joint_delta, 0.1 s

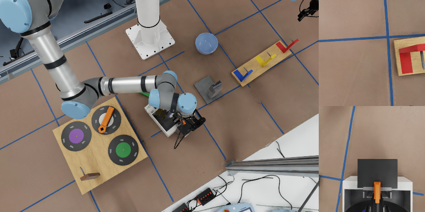R joints 55 -37 86 -107 126 38, 627 -145 248, 0 1 -100, 16 -99 -1, 24. L joints -90 -86 -94 -93 -135 2, 465 844 201, 2 4 -100, -7 -100 -4, 87. Camera 787 -377 1445, -22 13 -97, 50 86 0

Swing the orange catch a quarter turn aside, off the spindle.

R488504416586493513501 L500500500500500500501
